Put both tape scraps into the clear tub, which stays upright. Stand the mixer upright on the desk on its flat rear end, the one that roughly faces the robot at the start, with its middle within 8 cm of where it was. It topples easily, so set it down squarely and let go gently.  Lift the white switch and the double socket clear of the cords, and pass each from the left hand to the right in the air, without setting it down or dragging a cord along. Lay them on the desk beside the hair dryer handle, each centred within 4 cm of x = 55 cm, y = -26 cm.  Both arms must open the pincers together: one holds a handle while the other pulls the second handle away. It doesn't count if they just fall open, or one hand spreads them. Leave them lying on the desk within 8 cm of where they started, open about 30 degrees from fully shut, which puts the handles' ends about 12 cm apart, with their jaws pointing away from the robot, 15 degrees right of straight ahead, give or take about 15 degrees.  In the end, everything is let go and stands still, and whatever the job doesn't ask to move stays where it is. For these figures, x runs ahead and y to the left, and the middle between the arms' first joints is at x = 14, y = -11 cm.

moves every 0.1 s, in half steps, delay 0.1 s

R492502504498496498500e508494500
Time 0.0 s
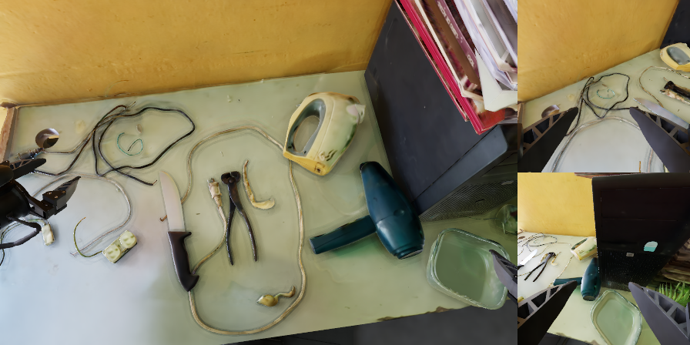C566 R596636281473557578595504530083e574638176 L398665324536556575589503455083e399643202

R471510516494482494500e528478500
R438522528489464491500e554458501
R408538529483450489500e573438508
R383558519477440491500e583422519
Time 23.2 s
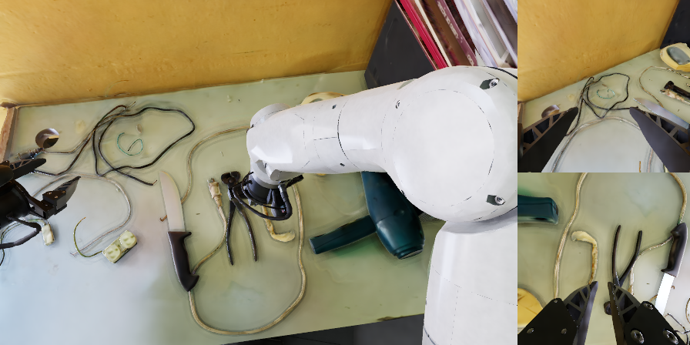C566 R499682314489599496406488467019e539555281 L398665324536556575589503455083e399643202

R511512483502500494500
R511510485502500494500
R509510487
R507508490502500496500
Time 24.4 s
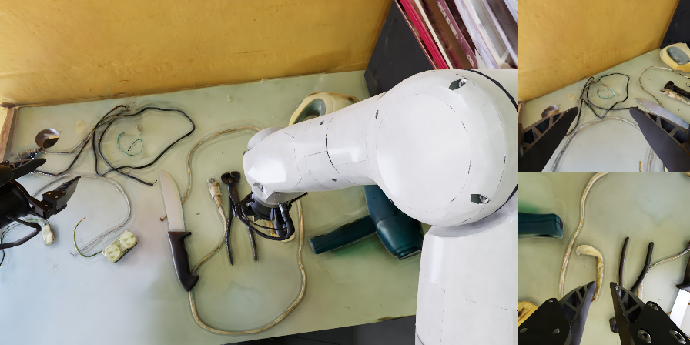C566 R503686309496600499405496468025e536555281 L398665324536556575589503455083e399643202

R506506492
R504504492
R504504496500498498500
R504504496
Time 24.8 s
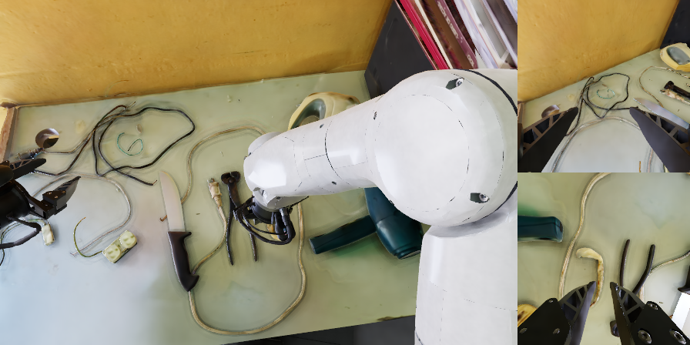C566 R503687307497600499405497468025e536555281 L398665324536556575589503455083e399643202

R506504496500500496500
R506504496
R504504494
R504506494
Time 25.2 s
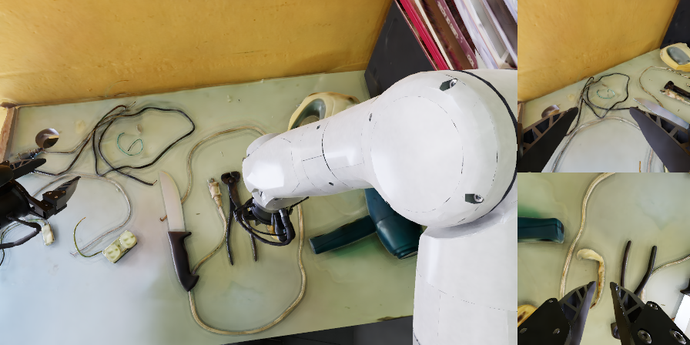C566 R504687307498600500405498468025e535555281 L398665324536556575589503455083e399643202

R506506494502500498500
R506506494
R504504494
R504502498
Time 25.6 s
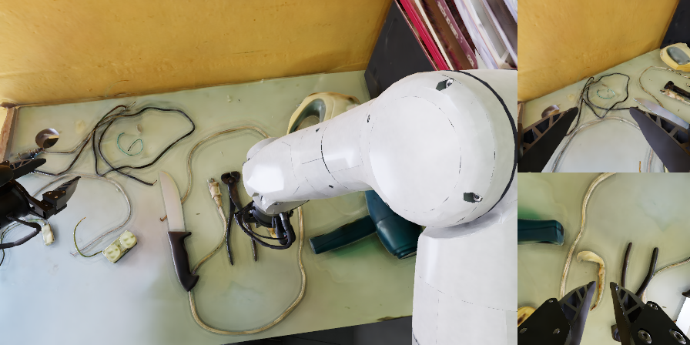C566 R504688306499600500405499468025e535555281 L398665324536556575589503455083e399643202

R504502498
R504502498
hold
hold
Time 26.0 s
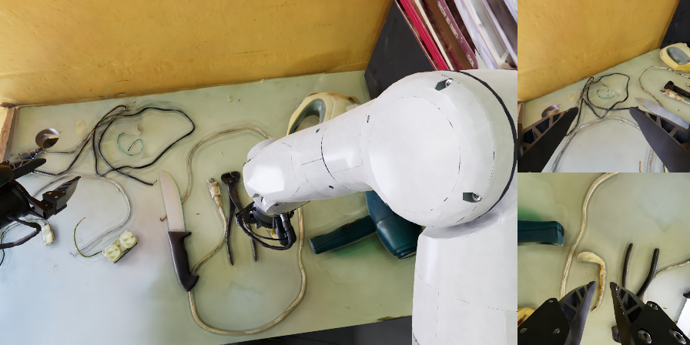C566 R505688306499600500405499468025e535555281 L398665324536556575589503455083e399643202

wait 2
R500512500
R500524498
R500522498
R502522498498498498500
R500528500
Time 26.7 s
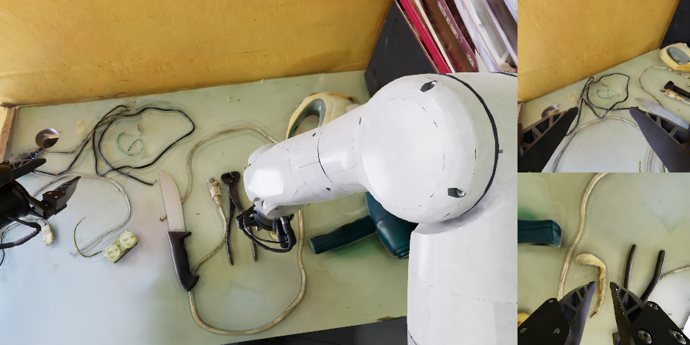C566 R505692306500600500406500467025e534558282 L398665324536556575589503455083e399643202

R500526498
R500526500e509524514
R500528500e511528513
R498524498
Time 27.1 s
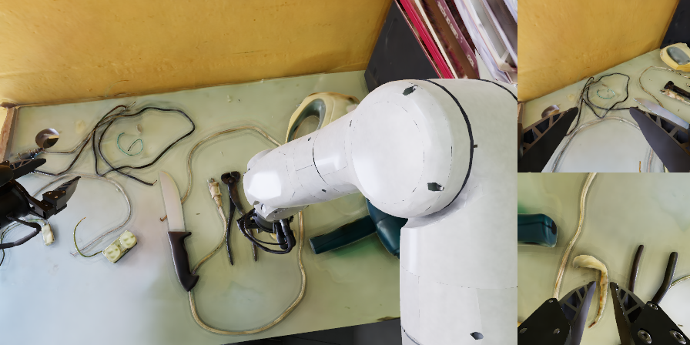C566 R505697306501600500406501466025e534562284 L398665324536556575589503455083e399643202

R498516500
R500508502500502500474
R500504500500500500474
R498502500500500500488
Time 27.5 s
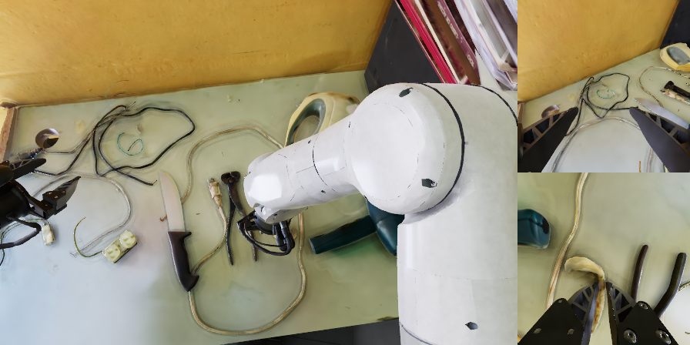C566 R505700306500600500406500467012e534565285 L398665324536556575589503455083e399643202

R498502500500500500489
R498502500500500500489
R498502500500500500489
R498492500
R498482500
R498472500
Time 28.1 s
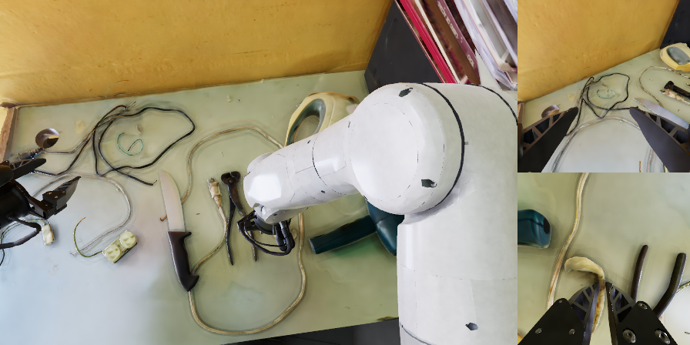C566 R505699305501600500406501466011e534564285 L398665324536556575589503455083e399643202

R498468500
R498468500
R498468502
R500468502
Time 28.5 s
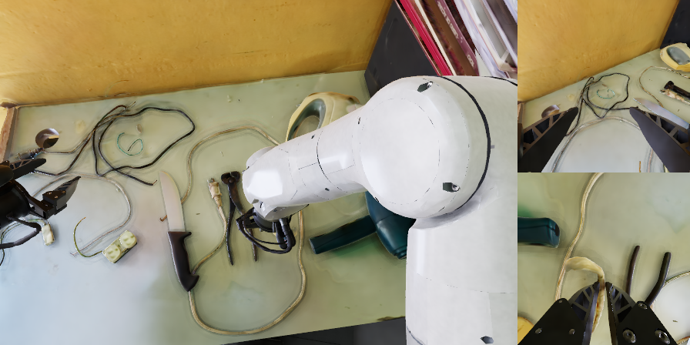C566 R505693305501600500406501466011e535559283 L398665324536556575589503455083e399643202

R500468502
R498472500
R498484500
R498494500
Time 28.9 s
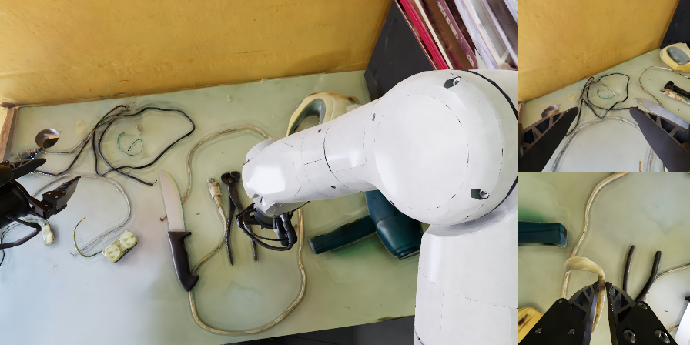C566 R505688305501600500406501466011e536555281 L398665324536556575589503455083e399643202

hold
hold
R520492507502508500490e514490495
R581474519506524498490e541470482
R656452523510542493490e576444462
